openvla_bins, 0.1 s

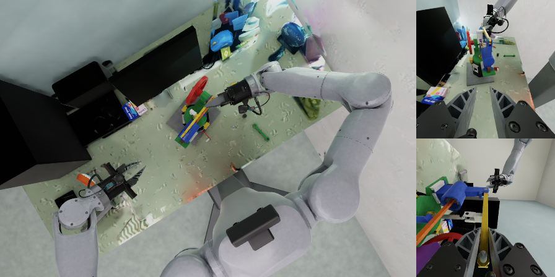R -2 -114 907, -92 38 0, -1 -3 -100, 10. L -233 96 901, 61 -52 60, 67 74 -4, 22. Camera 1154, 0 -4 -100

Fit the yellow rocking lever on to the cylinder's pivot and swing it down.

128 128 130 126 126 128 0 128 128 128 128 128 128 68
